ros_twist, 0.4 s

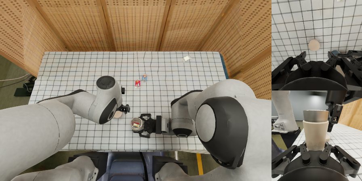R 257 -32 64, 2 97 -26, 100 -2 0, 60. L 322 75 92, -12 -1 -99, -1 -100 1, 85. Camera 167 -49 854, 36 3 -93, 7 -100 -1

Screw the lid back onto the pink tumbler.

right_twist: {linear: {x: 0.000, y: 0.000, z: 0.000}, angular: {x: 0.00, y: 0.00, z: 0.00}}
right_gripper: {position: 0.020}
left_twist: {linear: {x: 0.011, y: 0.022, z: -0.022}, angular: {x: 0.01, y: -0.18, z: -0.02}}
left_gripper: {position: 0.085}
